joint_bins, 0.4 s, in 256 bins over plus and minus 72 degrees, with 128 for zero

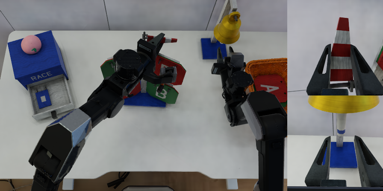R joints 9 142 -54 -82 -7 1, 557 -267 137, 100 2 -7, 2 -100 0, 36. L joints -36 127 -94 -24 1 83, 492 -29 312, 81 -57 -14, -18 -1 -98, 29. Camera 39 25 1035, 36 0 -93, -1 -100 0

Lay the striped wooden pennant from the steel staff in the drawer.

128 128 128 128 128 128 95 128 127 108 149 128 128 61
